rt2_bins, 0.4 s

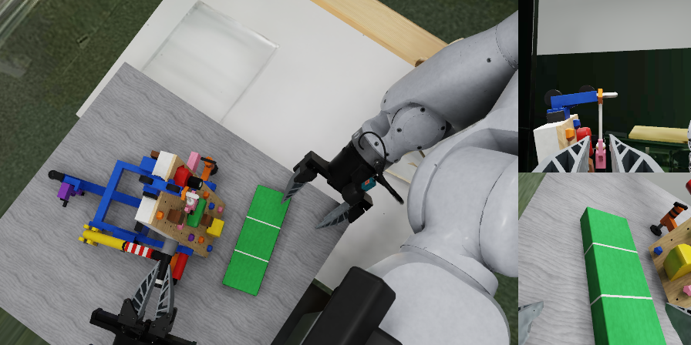R 162 -167 204, 26 79 -55, 88 5 48, 78. L 265 40 410, 28 -93 25, -96 -28 4, 13. Camera 124 22 1240, 13 -19 -97, -83 -56 0

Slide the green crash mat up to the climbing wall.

0 145 131 122 136 167 149 1 128 128 128 128 128 128 216
